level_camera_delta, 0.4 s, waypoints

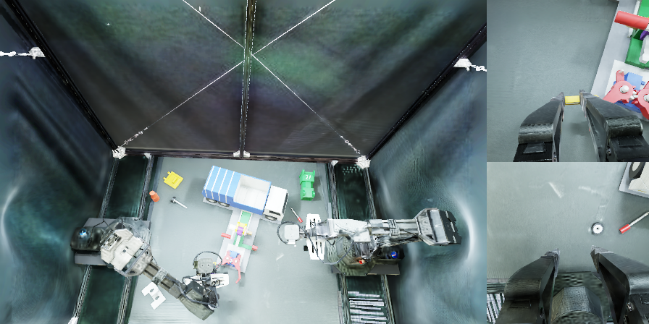R 258 1066 204, -17 98 1, 3 0 100, 32. L -102 1159 138, -9 68 73, 99 1 11, 15. Camera 1257, 3 90 44, 100 -3 0

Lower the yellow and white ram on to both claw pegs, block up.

R500500500500500500499 L571492535500535499485
